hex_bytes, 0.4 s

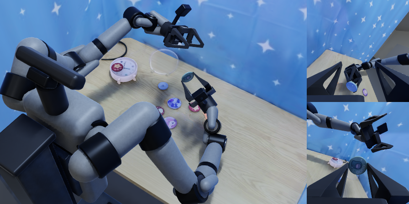R 129 965 875, -55 -31 78, 79 -49 36, 48. L 138 844 922, 70 -5 -71, -63 -50 -59, 89. Camera 1177, 0 78 62, 100 0 0

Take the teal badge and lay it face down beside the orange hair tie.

800800800800800800F5946F5F75A8797C172FB016
